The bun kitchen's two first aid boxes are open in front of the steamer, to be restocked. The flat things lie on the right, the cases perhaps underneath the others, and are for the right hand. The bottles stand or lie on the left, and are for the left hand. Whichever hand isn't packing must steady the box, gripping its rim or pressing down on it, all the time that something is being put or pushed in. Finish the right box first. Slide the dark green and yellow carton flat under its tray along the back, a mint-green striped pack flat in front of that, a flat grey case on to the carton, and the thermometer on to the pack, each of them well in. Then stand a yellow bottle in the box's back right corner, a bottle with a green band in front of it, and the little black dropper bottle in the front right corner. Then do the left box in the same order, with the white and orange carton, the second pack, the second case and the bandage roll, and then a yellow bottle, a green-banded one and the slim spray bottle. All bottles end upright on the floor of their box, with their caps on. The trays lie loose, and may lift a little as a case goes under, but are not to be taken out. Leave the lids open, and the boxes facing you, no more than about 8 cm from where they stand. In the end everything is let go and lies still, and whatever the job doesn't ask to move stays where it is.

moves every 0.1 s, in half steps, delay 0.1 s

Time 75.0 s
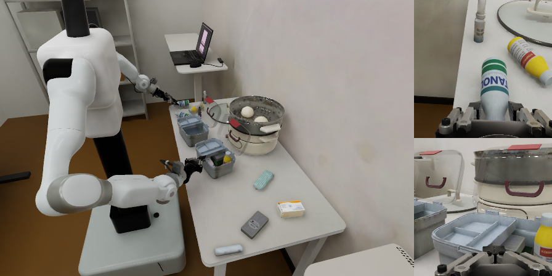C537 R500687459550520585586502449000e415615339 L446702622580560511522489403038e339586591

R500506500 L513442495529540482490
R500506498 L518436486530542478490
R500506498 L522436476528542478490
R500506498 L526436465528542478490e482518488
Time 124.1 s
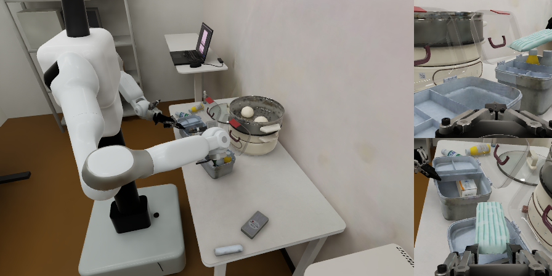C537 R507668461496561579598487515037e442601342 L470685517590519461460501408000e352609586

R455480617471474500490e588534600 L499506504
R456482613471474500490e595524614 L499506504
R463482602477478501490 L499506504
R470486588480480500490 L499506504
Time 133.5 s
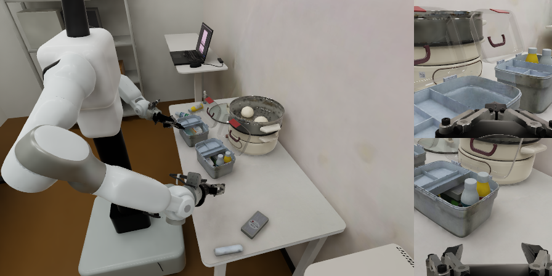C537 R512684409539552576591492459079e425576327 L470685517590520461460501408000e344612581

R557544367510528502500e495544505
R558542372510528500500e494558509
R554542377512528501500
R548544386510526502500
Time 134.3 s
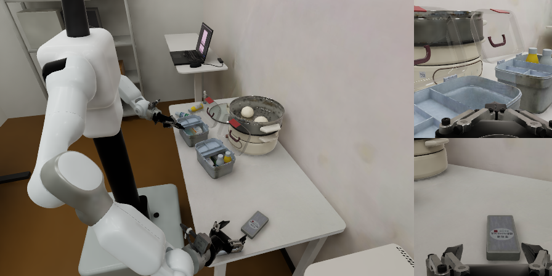C537 R532696367562541566573501431079e426594331 L470685517590520461460501408000e343612581

R513506480e492526506
R505506489
R498504498
R501502496
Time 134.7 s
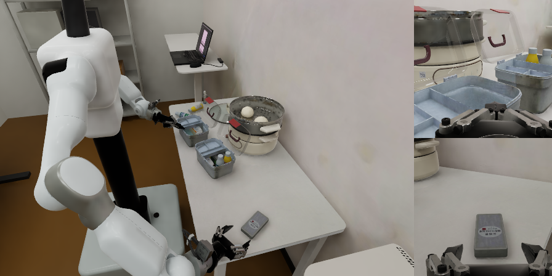C537 R534697364564540566571502429079e425598333 L470685517590520461460501408000e343612581

R501502496
hold
hold
hold
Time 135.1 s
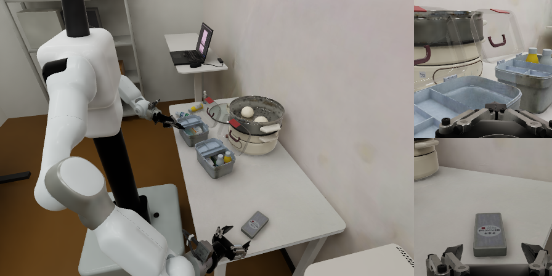C537 R534697363564540565571502429079e425598333 L470685517590520461460501408000e343612581

hold
hold
hold
R506510510
R514520518
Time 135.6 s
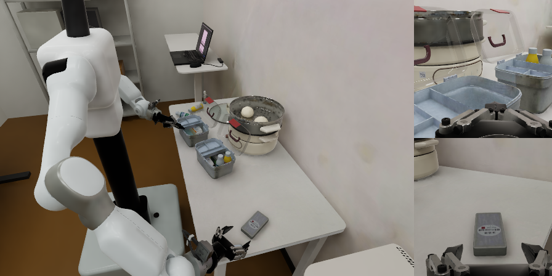C537 R534697363564540565571502429079e426599333 L470685517590520461460501408000e343612581

R525534532
R532542540
R533540542
R533534536
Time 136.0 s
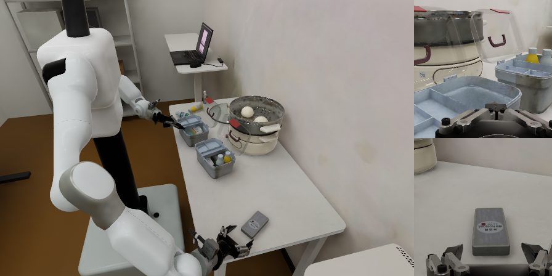C537 R538703368564540565571502429079e428605337 L470685517590520461460501408000e343612581

R523524526e508538526
R516516518e502530519
R508506508502502498464
R503504503500502500464
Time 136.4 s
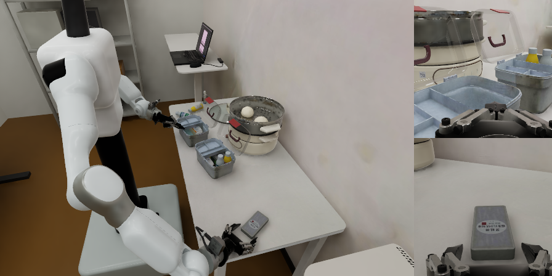C537 R543708373564540565571502429074e431613343 L470685517590520461460501408000e343612581

R500502500500500500474
R498500502500500500488
R498500500500500500488
R498500502500500500488
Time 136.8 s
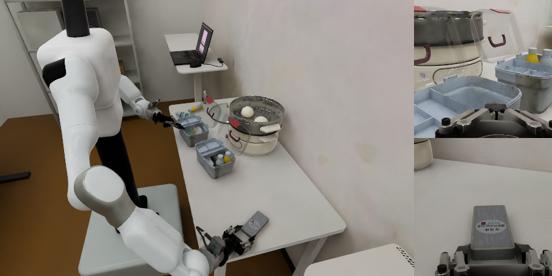C537 R543709374565540565570502429056e431614343 L470685517590520461460501408000e343612581

hold
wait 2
R500482500500494500490 L502502500
R500466502500490500490 L502504500
R500434508502482498490 L504504501
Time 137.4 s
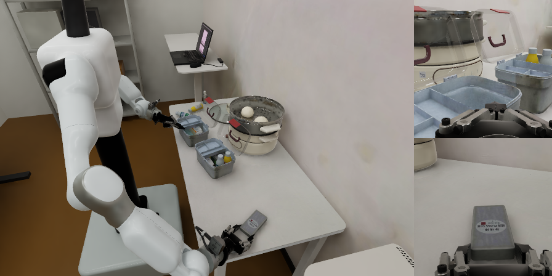C537 R542707374563540567572502431056e431612342 L470685517590520461460501408000e343612581

R495416521504474499490 L503506503
R491404547505472497490 L502506502
R481402574505470497490 L502506502
R468412597505468497490 L502506502
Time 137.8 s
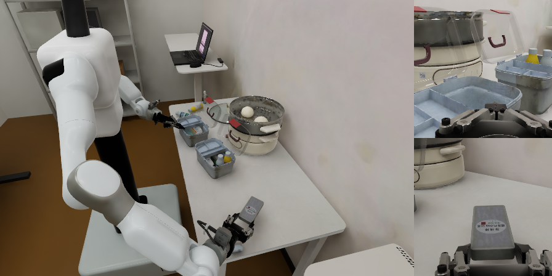C537 R539692381549538578583504445056e432606339 L470685517590520461460501408000e344613580

R465420601505470497490e489474483 L500506502
R459430608502470498490e490480488 L500506502
R458432612503472497490 L500506502
R456440615499472496490 L500506502
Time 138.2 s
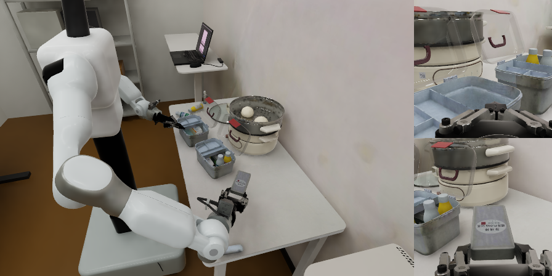C537 R531678402532536588593505464056e431600335 L470685517590520461460501408000e343613580

R457446617497472495490 L500506502
R456452621495472497490 L500506502e492506490
R454458623491472496490 L500506502e490506490
R453466625487470493490 L500506502
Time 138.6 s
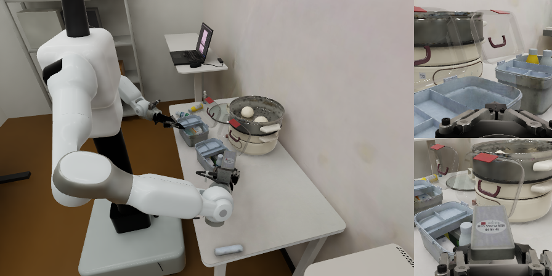C537 R522670425515540590598503483056e432597335 L470685517590519461460501408000e343613580

R453472629483470492490e526526522 L500506502
R454478633481470494490e534536532 L500506502
R453476637481470494490 L500506502
R453482637479470493490 L500506502
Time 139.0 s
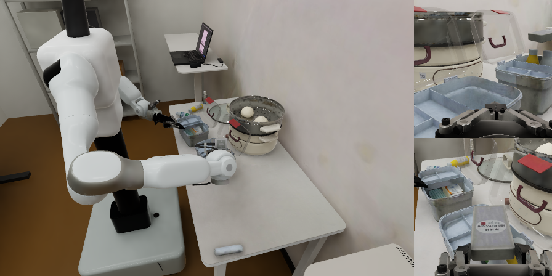C537 R512668448498554584600499503056e438601340 L470685517590519461460501408000e343613579

R451486637477470491490 L500506502
R450488638476470490490 L500506502
R448490640473470492490 L500506502
R452490633475470492490e588526610 L500506502
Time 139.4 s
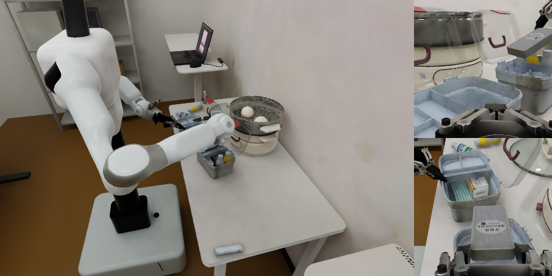C537 R504669468487569572598498519056e450607350 L470685517590519461460501408000e343613579

R455490625479472493490e585514615 L500506502
R464494605482478496490 L500506502
R471496584484482496490 L500506502
R482496560489488495490 L500506502
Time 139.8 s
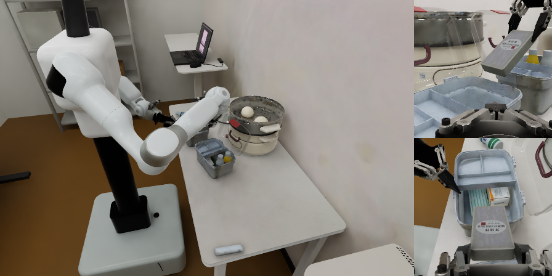C537 R495669490478581555593500537056e466610371 L470685517590519461460501408000e343613579

R486496544493490496490 L500506502
R493498521496496499490e520480521 L500506502
R500498510e511482505 L500506502e492506492
R504498499 L500506502e492506492
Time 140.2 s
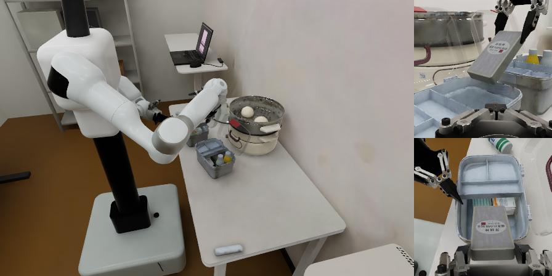C537 R492669499476584548590501543056e472607380 L470685517590519461460501408000e342613579

R504498499 L500506502
L500506502
L500506502
L500506502
L500506502
L500506502
L500506502
L500506502
L500506502
L500506502
R497510505 L500506502
R492520510500500498490 L500506502
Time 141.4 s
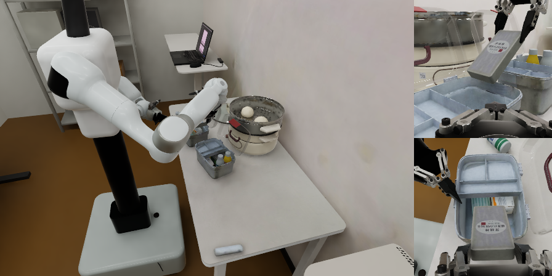C537 R493669499477585548591501542056e472607380 L470685517590519461460501408000e342614579

R483534519501500496490 L500506502
R476544523 L500506502
R471548528504500499490 L500506502
R473548531506500499490e488524508 L500506502
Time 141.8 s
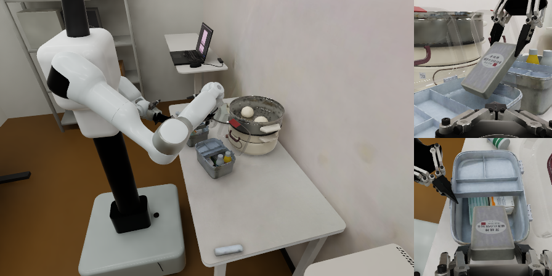C537 R491675503480585549591498541056e471610382 L470685517590519461460501408000e342614579

R473546529509500504490e487524505 L500506502
R475542529513498505490 L500506502
R482538525517498508490 L500506502
R483530523518498512490 L500506502
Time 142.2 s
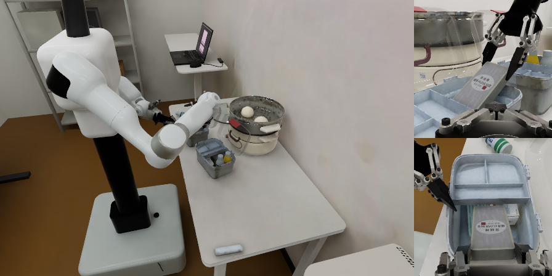C537 R487684509478580556591496542056e468615383 L470685517590519461460501408000e342614579

R492526517518500512490 L500506502
R495522513516498512490 L500506502
R495520511513498513490 L500506502
R497518514511500513490 L500506502
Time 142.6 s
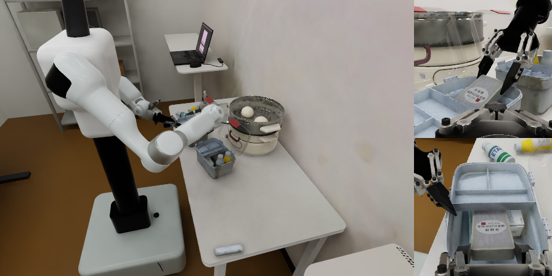C537 R485689512471570565590498543056e465620384 L470685517590519461460501408000e342614579

R496520520506500508490 L500506502
R493520523 L500506502
R492520525498500500490 L500506502
R491524523 L500506502
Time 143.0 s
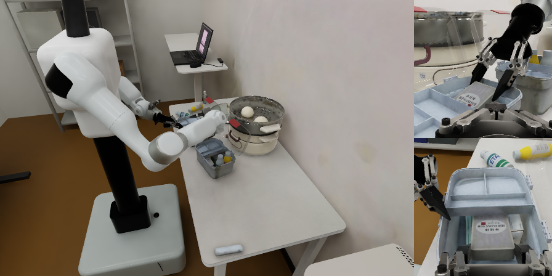C537 R485691516468566568590500543056e464622387 L470685517590519461460501408000e342614579

R491526521494502499490 L500506502e490506490
R491524521494502499490 L500506502e490506490
R491518521493502496490 L500506502
R494516519491504496490 L500506502
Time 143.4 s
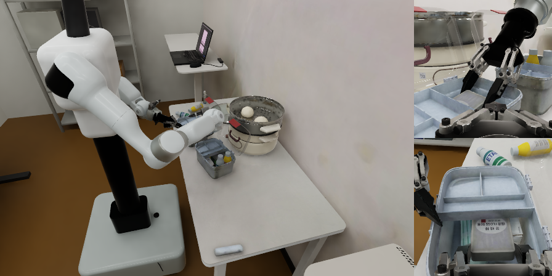C537 R484695521470568567591500541056e464624392 L470685517590519461460501408000e341615578

R495510521491504494490 L500506502
R495508521492504492490 L500506502
R494506519492502492490 L500506502
R493504515491502494490 L500506502
